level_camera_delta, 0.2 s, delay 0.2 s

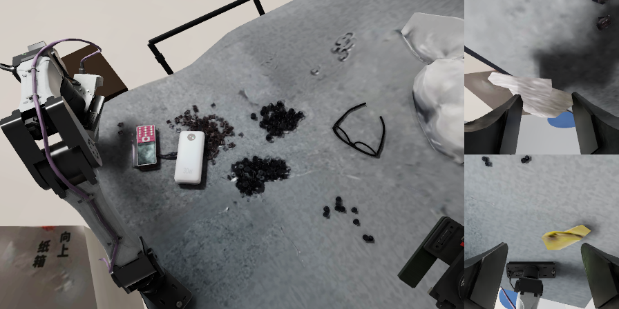R 299 501 25, 29 89 36, 79 -1 -61, 87. L -389 749 411, 2 100 5, 99 -1 -16, 56. Camera 814, 0 90 43, 100 0 0

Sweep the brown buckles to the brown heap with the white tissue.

R500500500 L511502503498496499494
